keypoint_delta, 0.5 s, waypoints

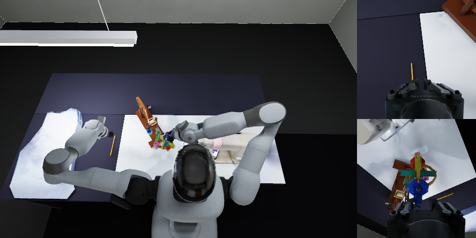R -74 1078 503, -44 84 33, -59 1 -81, 34. L -481 1301 607, 2 96 28, 99 1 -11, 12. Camera 1427, 0 87 50, 100 0 0

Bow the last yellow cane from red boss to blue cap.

R500500501503500503498500495 L478555521501506478492507474
